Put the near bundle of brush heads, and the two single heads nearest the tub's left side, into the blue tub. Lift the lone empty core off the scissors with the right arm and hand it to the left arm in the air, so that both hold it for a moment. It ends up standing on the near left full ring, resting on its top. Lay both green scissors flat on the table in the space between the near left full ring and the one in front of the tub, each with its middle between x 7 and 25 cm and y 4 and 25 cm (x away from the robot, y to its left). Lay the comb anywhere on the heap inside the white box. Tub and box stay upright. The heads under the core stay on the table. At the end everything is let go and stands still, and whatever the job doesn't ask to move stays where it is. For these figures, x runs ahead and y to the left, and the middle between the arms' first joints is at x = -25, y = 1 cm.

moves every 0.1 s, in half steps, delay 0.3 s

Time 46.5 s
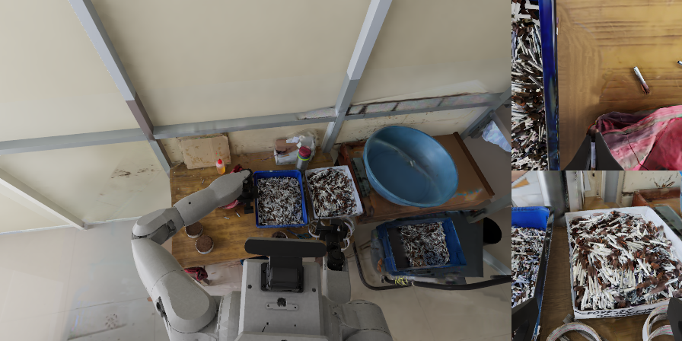C561 R581818364509536593600497491090e563807205 L490833390503599490401502488003e403767329

L575548520493484497497
L552544507495494497497
L529524499497500496517
L510510503500500500517
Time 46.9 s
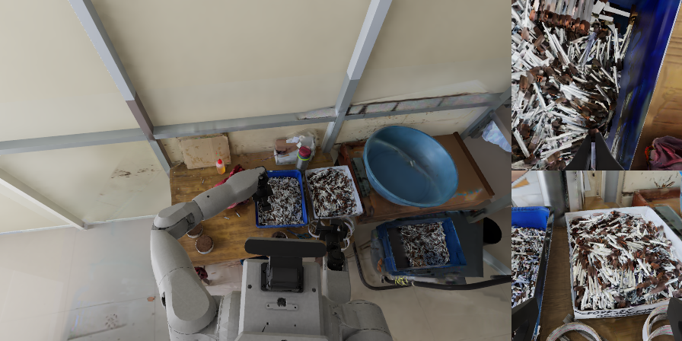C561 R581818364509536593600497491090e563807205 L507841393505598481403500474003e419770336

L502502501500500500514
hold
hold
hold
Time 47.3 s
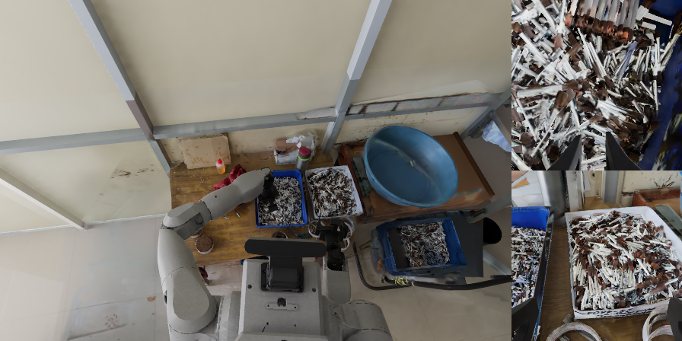C561 R581818364509536593600497491090e563807205 L512845392507598479404501473018e425772337

hold
hold
hold
hold
